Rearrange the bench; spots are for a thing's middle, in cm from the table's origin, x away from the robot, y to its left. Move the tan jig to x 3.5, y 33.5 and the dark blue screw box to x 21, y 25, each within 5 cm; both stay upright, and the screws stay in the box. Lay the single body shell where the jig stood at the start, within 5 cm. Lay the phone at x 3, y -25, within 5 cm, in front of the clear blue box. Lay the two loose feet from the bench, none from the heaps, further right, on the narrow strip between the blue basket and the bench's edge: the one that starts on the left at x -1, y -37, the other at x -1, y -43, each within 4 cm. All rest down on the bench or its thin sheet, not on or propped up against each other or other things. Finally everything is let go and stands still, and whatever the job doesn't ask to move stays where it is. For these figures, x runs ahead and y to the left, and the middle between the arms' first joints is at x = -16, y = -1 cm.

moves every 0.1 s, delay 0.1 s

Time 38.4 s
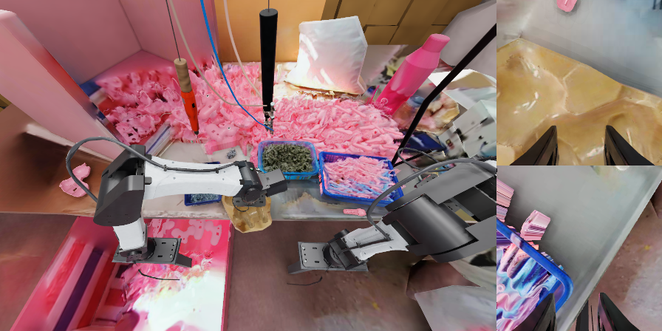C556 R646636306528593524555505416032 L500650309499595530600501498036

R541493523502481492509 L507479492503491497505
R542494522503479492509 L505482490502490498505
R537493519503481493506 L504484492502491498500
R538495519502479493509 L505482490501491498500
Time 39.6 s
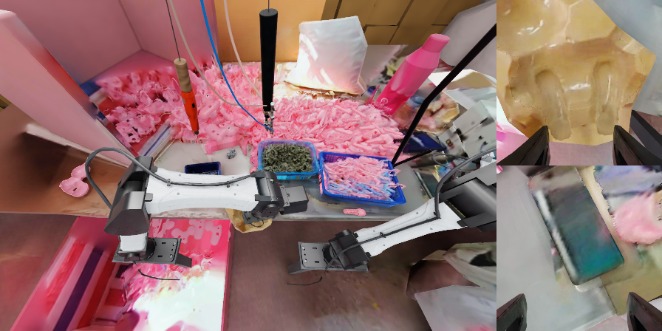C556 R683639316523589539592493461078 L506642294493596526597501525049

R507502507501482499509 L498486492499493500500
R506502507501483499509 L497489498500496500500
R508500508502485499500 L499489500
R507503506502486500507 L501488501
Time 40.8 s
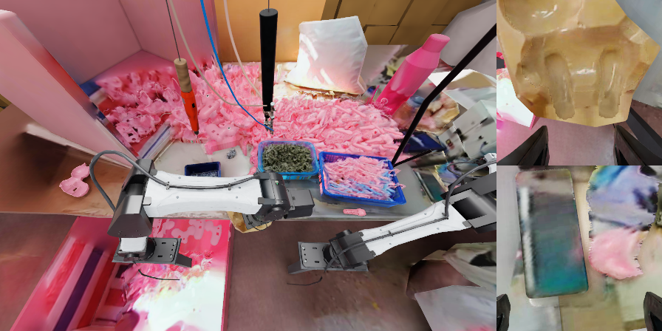C556 R693642317516589542599487489097 L505639292490597524595502531049

R495501504503495503500 L500497501
R494501505503496503500 L500497501
R495501505503497502500 L500497501
R496501506503497502500 L500498500
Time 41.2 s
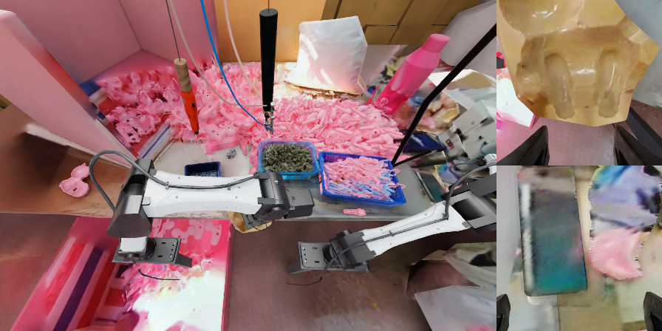C556 R693642317514589543599488492097 L505639292491597524595501531049

R497501505503498502500 L500499500
R498501504
R499501502
hold
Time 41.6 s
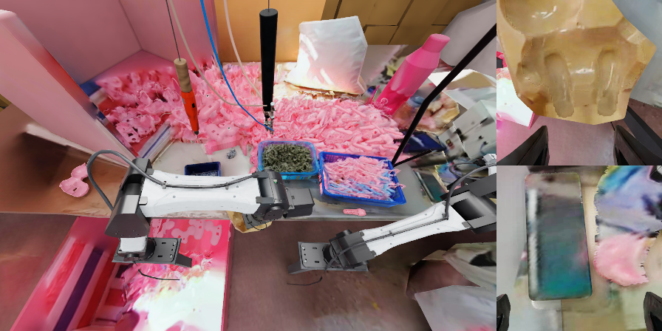C556 R692642318512588545599490493097 L505638292491597524595501531049

hold
hold
hold
hold
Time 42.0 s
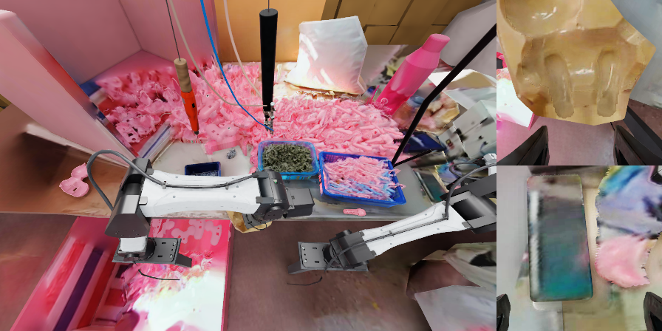C556 R692642318512588545599490493097 L505638292491597525595501531049

hold
R496511499498498503500 L502513502500499500500
R492522499496496506500 L504525504
R487532499495494509500 L506536506500498500500
R483537499494493511500 L509541507
R485533498495494508500 L509542507
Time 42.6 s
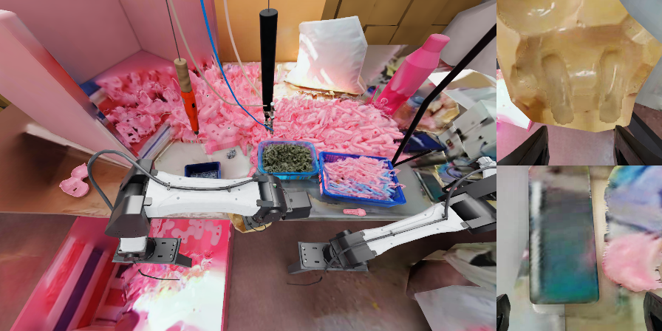C556 R690650318504590543600497497097 L506644292492597525595500531049

R490526498497496504500 L506542505
R494522499498498501500 L504537504
R497523500 L504532503
R501516501 L504528503
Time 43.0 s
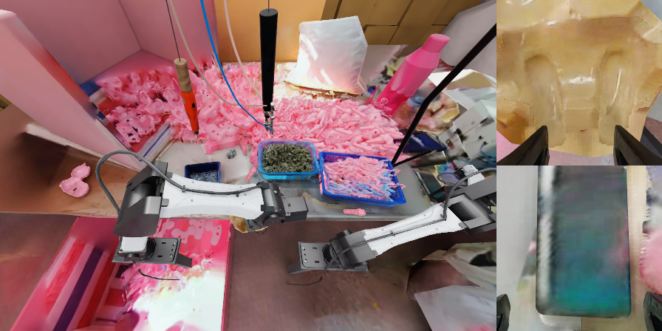C556 R687660317497591542600504500097 L506653293492597525595499531049

R503510501499499497500 L503526503
R504503502499499496500 L501524502
R502503501499499497500 L500522502499498503500
R500505500 L499520502499498503500
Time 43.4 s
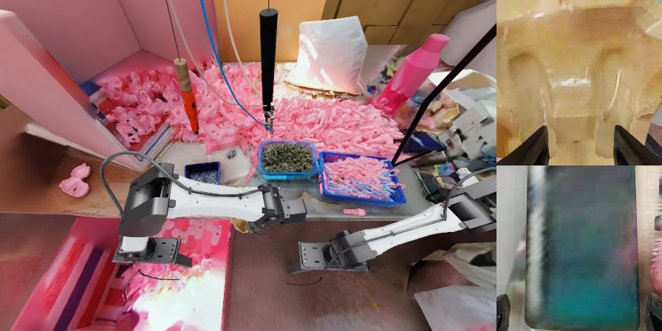C556 R688663317499591542600502500097 L507656293494597525595498531049

R499505500 L498518502499498503500
R499503500 L498516502
R498503500 L497515502499499503500
R497503500 L497514502499499503500
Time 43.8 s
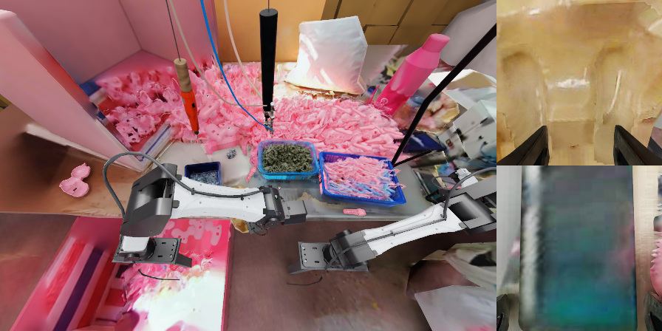C556 R688663317499591542600501500097 L508657293494597525595498532049

R497503500 L497514502499499503500
R497503499 L496514502499499503500
R496502499 L496513501499499503500
R496502499498500501460 L498508500499499502460
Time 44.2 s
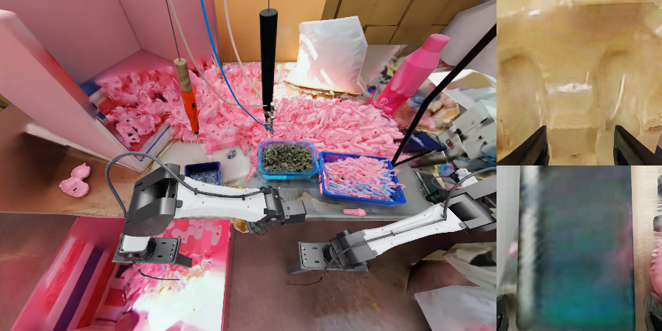C556 R688663317500591542600500500097 L507660294491596525594500533049

R496502499498500501460 L501504498499500500460
R497502499498500501460 L503501498499500499470
R497502499498500501460 L503501497499501499470
R497502499498500501460 L503501497499501499470
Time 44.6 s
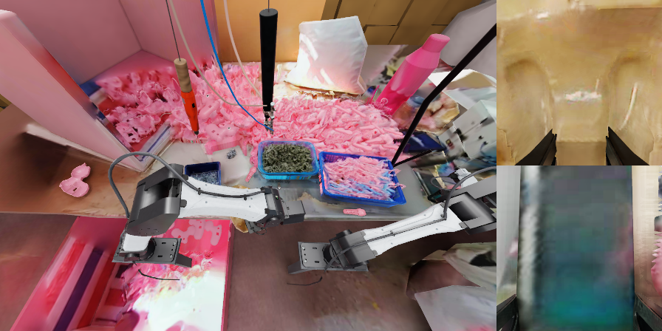C556 R688663317500591542600500500079 L506661294490596525594501534032

R496493497 L506491498
R496485495 L509480498
R493472488 L515470498
R490459481 L518460500
R491454478 L513459502
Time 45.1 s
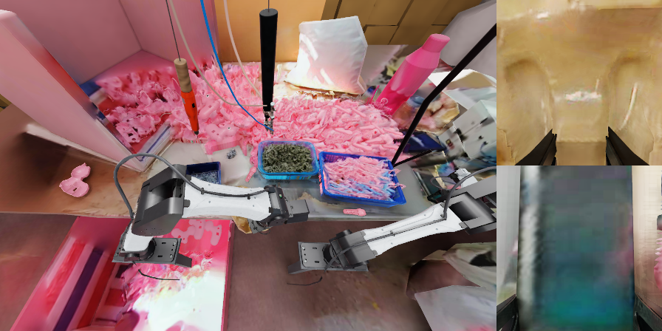C556 R686662316498592540600502501079 L512659293492597521594500534032

R494453481 L503462503504501502490
R501453486504500496490 L493468503504501505490
R505454490505500494490 L490473503504501506490
R506455495506500493490 L491475504505500505490
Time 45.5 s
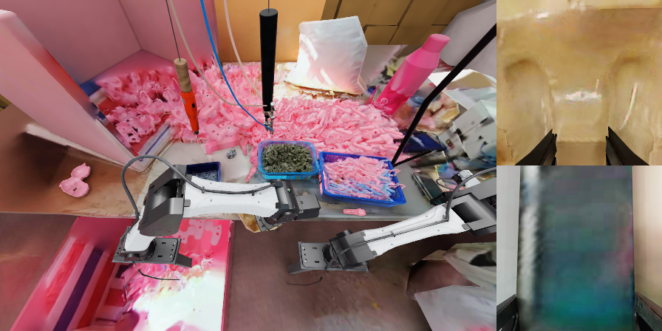C556 R683658310493593536600507501079 L515654293493598520594500534032

R507455497506500493490 L493474504505500503490
R507456498507500493490 L495473504505501502490
R508456497507500493490 L495472504505501502490
R509455497507500492490 L496472505505501502490
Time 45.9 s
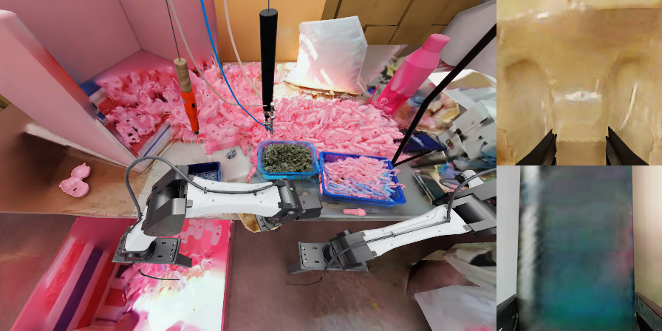C556 R681656309492593535600508501079 L516653293492598520594501534032

R510456499507500492490 L495474504505501502490
R511458501507500491490 L493476504505500502490
R511460502507500491490 L492478504505501502490
R510462503507501492490 L492478504505501502490
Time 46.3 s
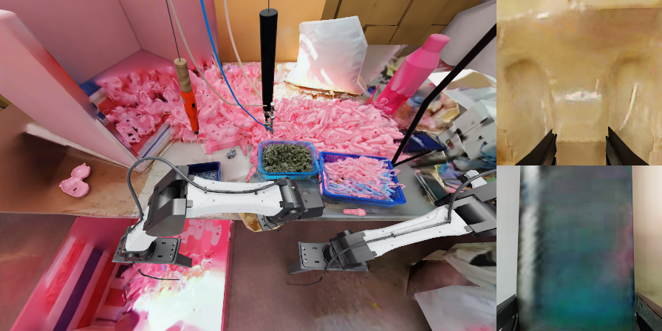C556 R681655308492593535600508502079 L516652292492598520594501534032

R510463503507501492490 L492478505505500502490
R510463503507501492490 L492478505505500501490
R510466503507501492490 L493479505505500501490
R507475504506500494490 L494482505505500501490
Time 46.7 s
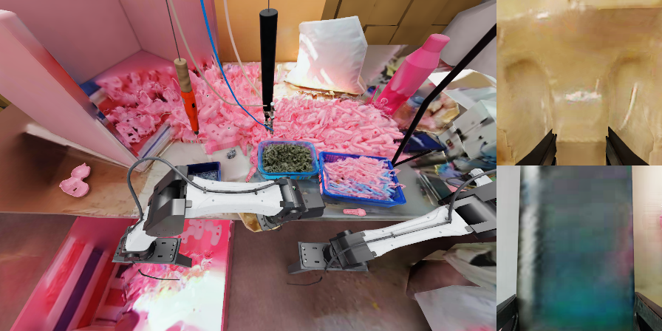C556 R683648308497593537600503501079 L516651292490597520594503533032

R503489504504500498490 L496483506505500500490
R501502504 L498486505504500499490
R499509502 L499489504503500498490
R498511501 L500492502
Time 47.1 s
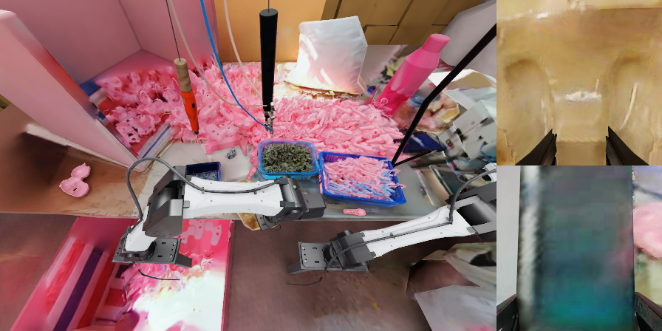C556 R685642308501591541600499501079 L514648293489597524594503533032

R499511501 L500495501
R499511500
R499511500 L500504499
R499510500 L500505499
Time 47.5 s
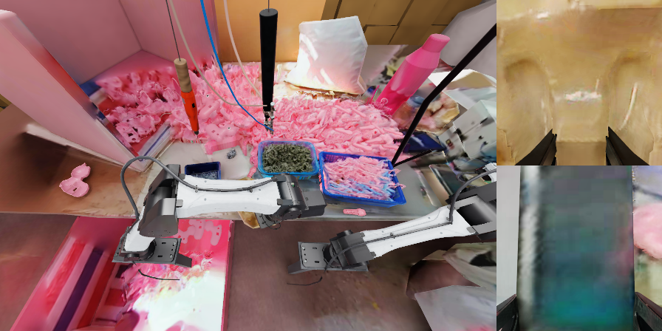C556 R684643308500591541600499501079 L515645294491596525594500533032

R499507500 L500505499
R500504499 L500505499
L500505499
L500504499
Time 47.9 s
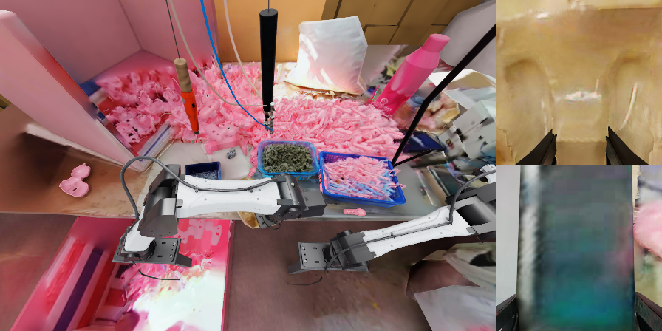C556 R684645308499591541600501501079 L514645294490596525594501533032

L501503500
L502502500
L501502500
L501502500
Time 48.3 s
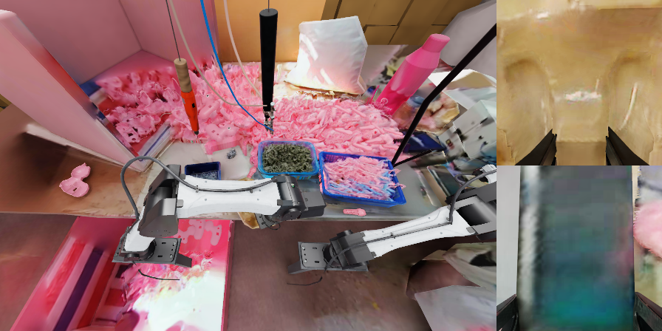C556 R684645308499591541600501501079 L514646294491596525594500533032

L500502500
hold
hold
R493499499 L495499502
R487498498 L490497505
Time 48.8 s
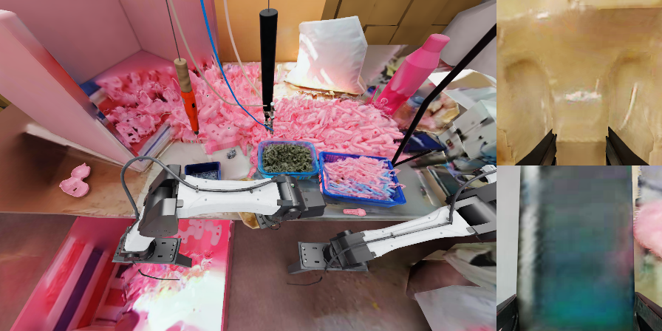C556 R684646308499591541600501501079 L515646294491596525594500533032

R480496497 L482492510
R481481497501500495490 L478484513
R483468498502500491490 L474474519500500497490
R483464499502501489490 L472470522500501496490
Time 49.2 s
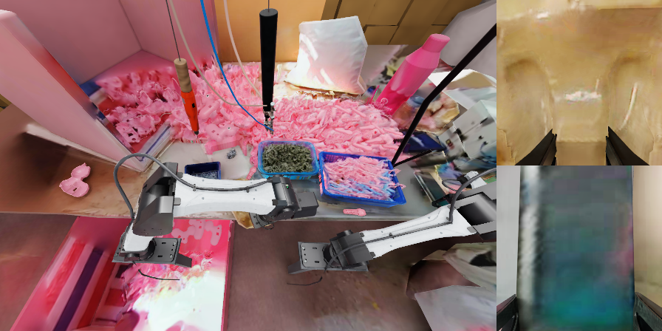C556 R674651306491592539600509501079 L508646296488596524594504534032

R479469499502501490490 L469472523500501497490
R475476499502501492490 L467476522
R471479499502500493490 L466480520
R470480499501500493490 L466482519500503498490
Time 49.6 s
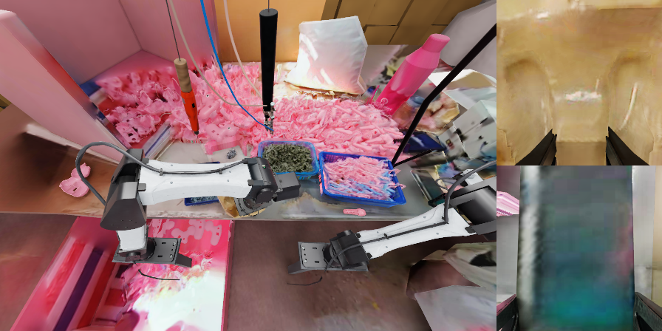C556 R664646305494592540600507500079 L496639303489597524594503535032

R466478498501501493490 L466483518500503498490
R464478498502501493490 L466484518501503498490
R476480499501501493490 L478488513501503497490
R476483500501501494490 L479491512501503498490
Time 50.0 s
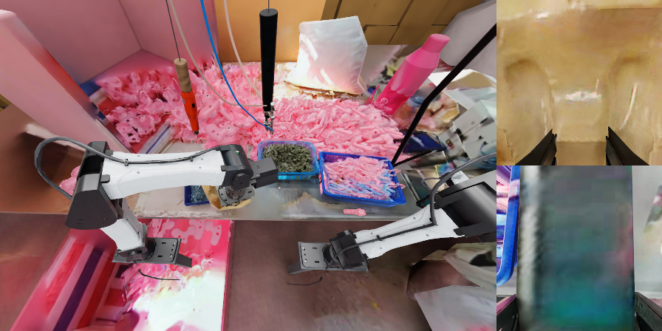C556 R651643303495591540600506500079 L484635307489597523594503534032

R473485501501501494490 L478492512501503498490
R471489500501501496490 L480494511501502498490
R468486501501501495490 L477493511501502498490
R468486502501501494490 L477493511501502497490
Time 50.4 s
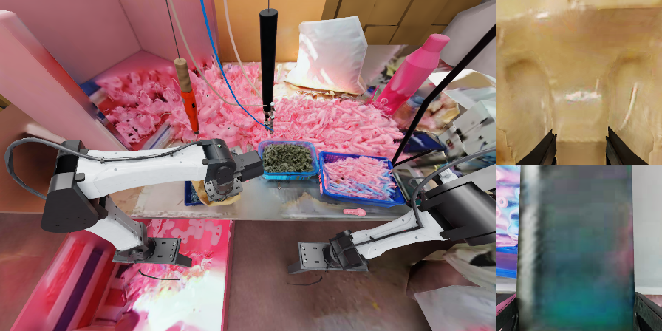C556 R642641304496591540600504500079 L476634310489597523594503533032

R467488502501501495490 L479495510501502497490
R465489504500501496490 L478496510501502497490
R464491506500502496490 L479497510501503497490
R463493506500502496490 L479498509501503497490
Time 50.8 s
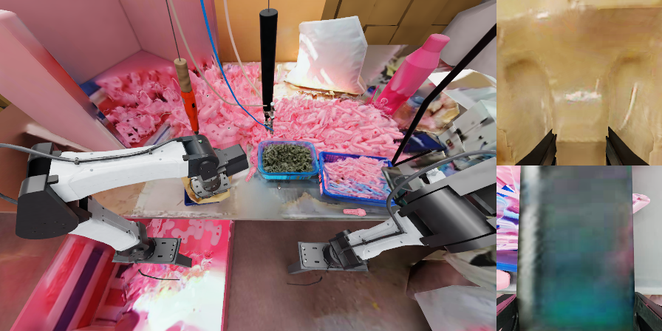C556 R630639305496591541600504501079 L467633311489597523595503532032

R462494507500503496490 L479498509501502497490
R464495508500503496490 L480499509501503497490
R465496510500504496490 L481499509502503496490
R464498509500504496490 L480500509502503496490
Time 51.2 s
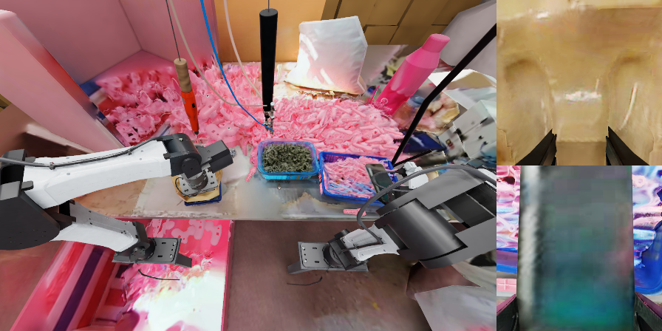C556 R615639308496591541600504502079 L457633313488597523595504532032

R464499509500504496490 L480500509502503496490
R469499507500505496490 L483500510501503496490
R469499505500505496490 L484500510501503496490
R468501502500506496490 L485500510501503496490
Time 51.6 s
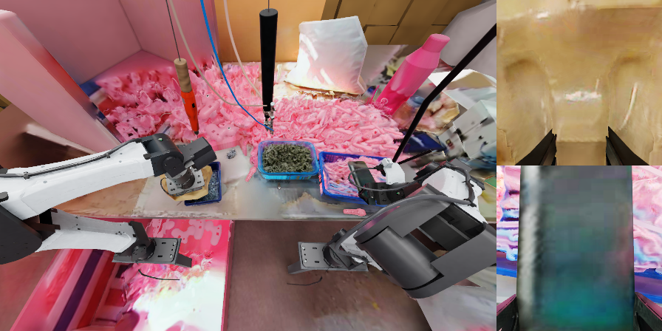C556 R601639311495592540600504503079 L448633314488597522595504532032

R473501501501506496490 L489500509502503496490
R473501499501506496490 L488500509502503495490
R472501497501507496490 L486501510502504495490
R479501497501506496490 L491501510502503495490
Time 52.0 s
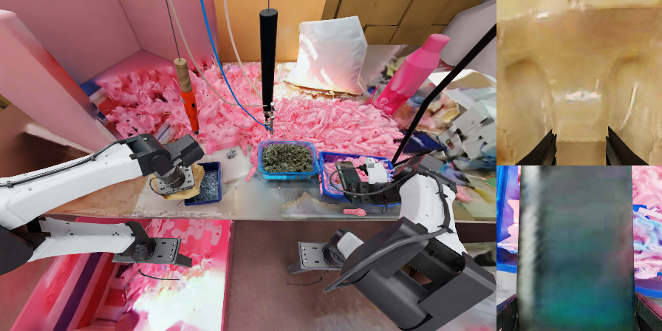C556 R588640311496592540600503503079 L440634314488597522595505532032

R479502495501507496490 L490501510502504495490
R479503494500507496490 L489501510503504495490
R475504492500506496490 L484503510503503495490
R476503490501507496490 L483503510503503495490
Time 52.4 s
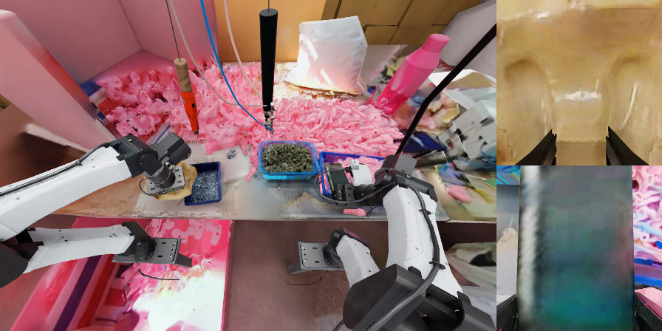C556 R577641310495592539600503505079 L432635314488597521595505532032

R482502490501509496490 L485504510503504495490
R485503491502509496490 L487504509503505495490
R489503493502510496490 L488506509504506495490
R491502495503510496490 L488506509505506494490
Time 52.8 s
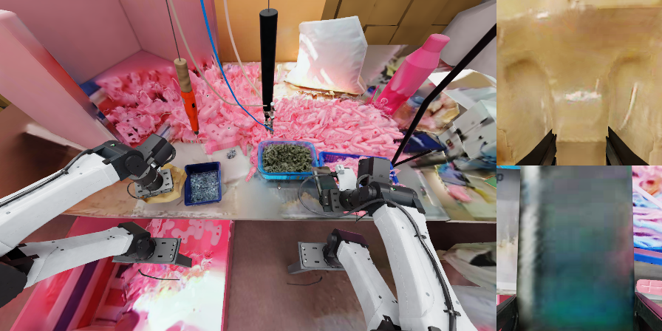C556 R567641306496592538600502506079 L422637312487597518595507532032

R493502497503510496490 L488509507506505494490
R494500499504510496490 L489511505507505494490
R494500500505510496490 L491515502507505494490
R495499501506510496490 L492516501507505494490
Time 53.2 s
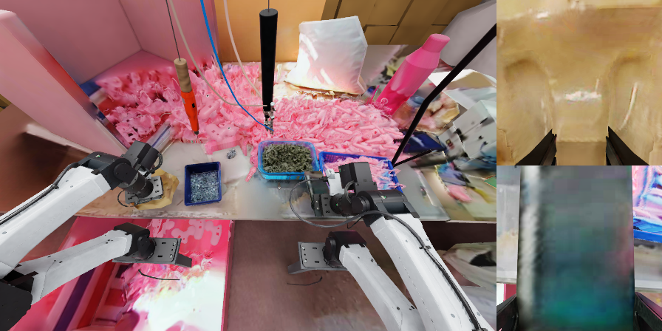C556 R560642302495593536600503506079 L414642307488598517595507531032

R495499502506510496490 L495518504508505494490
R496499504507511496490 L498519507509505495490
R495499505507510496490 L502518514509505495490
R495499505507510497490 L504516519510505494490
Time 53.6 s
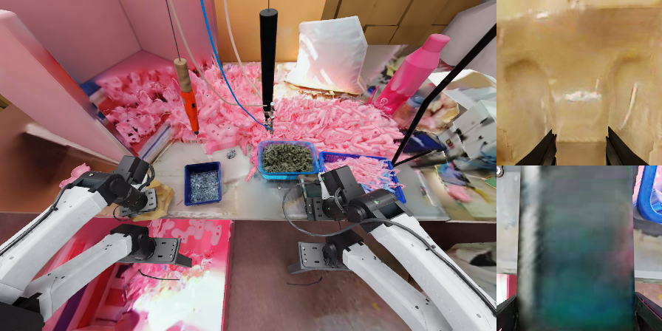C556 R555643299496594535600502506079 L410651300488598515595507529032

R494501505508511497490 L506512524511504494490
R493501506508511497490 L508511527512503494490
R491510506509510497490 L509508528512503494490
R491518507509511497490 L509506529512502494490
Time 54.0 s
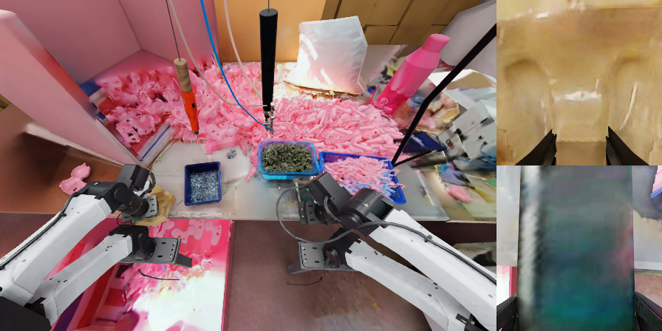C556 R549645296498595532600500506079 L409657298489598514596507527032

R495525511510510498490 L509503529512501494490
R499523516512510500490 L509501528511501495490
R500518520514509502490 L509500527511501495490
R499510521514507502490 L509499525510501495490
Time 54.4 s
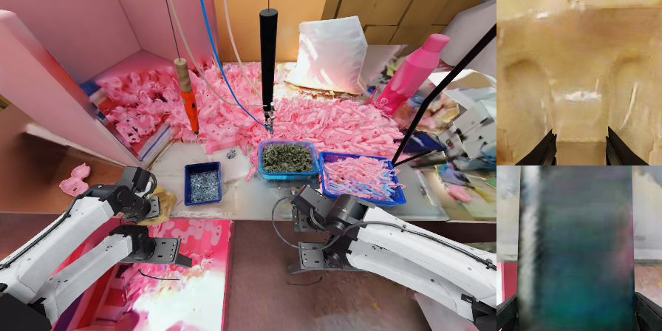C556 R549656294502595530600497502079 L409659300489598517596506527032

R498506521514505502490 L508499524509500495490
R498505521513504501490 L508500523509501495490
R500506519512504500490 L508500522509501495490
R501504518511503500490 L508500521508501495490
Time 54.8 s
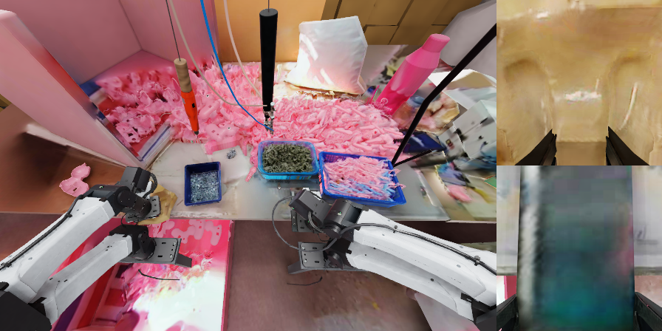C556 R548660295501595532600499500079 L409659301489598519596505527032

R501503517511503500490 L508500520507501495490
R502505514510503500490 L508501519507501495490
R503505512509502499490 L508501519507501495490
R504505511508502499490 L508502519507501495490
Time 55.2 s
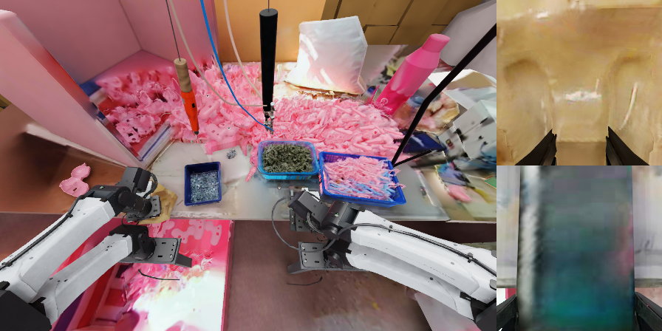C556 R547661297500593536600500499079 L409659301489598519596505528032

R504505509506502498490 L508503518507501495490
R504504508506502498490 L508502517506501495490
R505503507505502498490 L508502516506501495490
R506503506505502498490 L507501515505501496490
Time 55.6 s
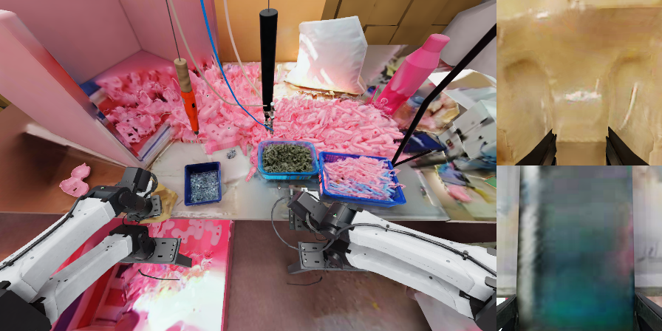C556 R547662298501593537600500498079 L409660302490597521596504528032

R506502505504502498490 L507501515505501496490
R505502504504502498490 L507501515505501496490
R505501504504502498490 L506501514505501496490
R504500504503501499490 L506500512504501496490
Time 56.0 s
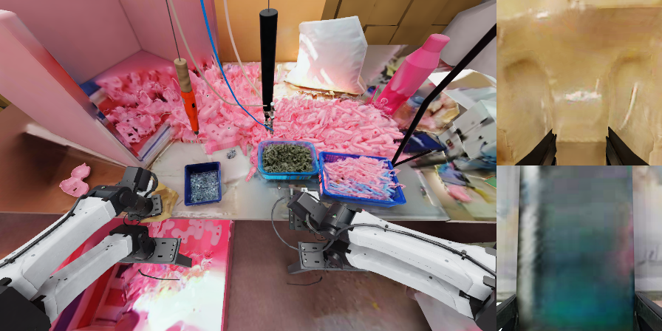C556 R547663298501592539600500498079 L410660304491597522596502528032

R503499503503501499490 L505499509504501497490
R501498502 L504498506503501498490
R501498502 L503498505502501498490
R501498502 L503498505
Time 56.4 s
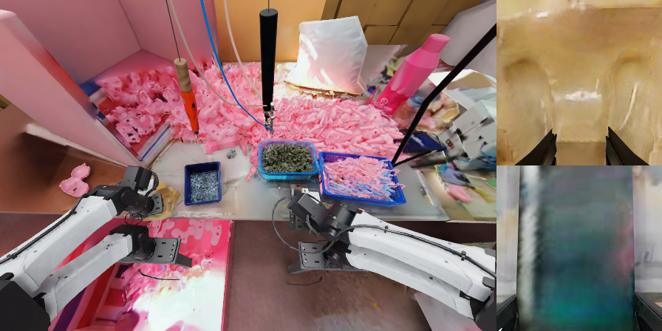C556 R548663298502592540600499497079 L411661305492597523596501527032

R500498502 L503498505
R500498502 L502498504
R499498502 L501498504
R499498503 L501498503
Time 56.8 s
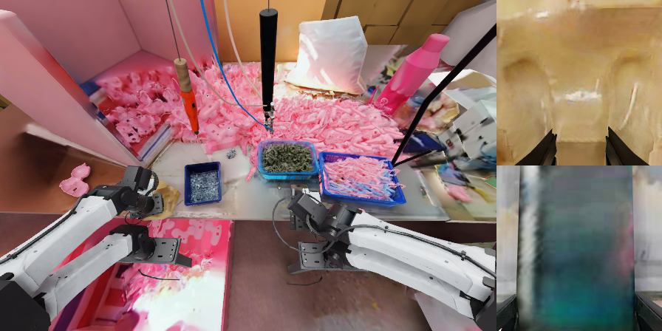C556 R549663298503592540600498497079 L411661305493597523596501527032

R498499502 L501498503
R498499502 L501498503
R498499502 L501498503
R498499502 L501498503
